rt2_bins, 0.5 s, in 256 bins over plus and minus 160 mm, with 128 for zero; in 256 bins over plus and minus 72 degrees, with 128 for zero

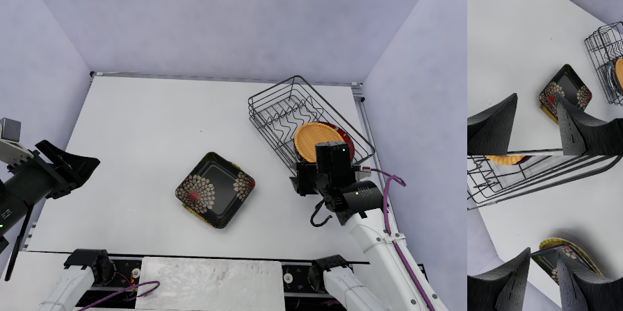R 264 -225 159, 58 2 -81, -81 -4 -58, 28. L 198 268 311, 89 -13 -44, 11 -86 49, 45. Camera -22 -45 789, 47 -1 -88, 3 -100 2

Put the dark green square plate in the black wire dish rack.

0 82 196 104 130 119 189 164 128 128 128 128 128 128 133
